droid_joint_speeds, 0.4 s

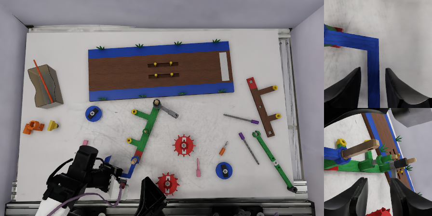R joints 89 89 31 45 50 -51, 154 44 151, 78 62 -12, 39 -33 86, 27. L joints -21 74 41 -46 45 74, 165 140 68, -14 -71 -69, -98 18 1, 25. Camera 310 -6 841, 13 -1 -99, 0 -100 1

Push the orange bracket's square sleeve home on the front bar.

[0.00, 0.00, 0.00, 0.00, 0.00, 0.00, 0.67, 0.13, -0.15, 0.47, -0.48, -0.40, -0.37, 0.70]
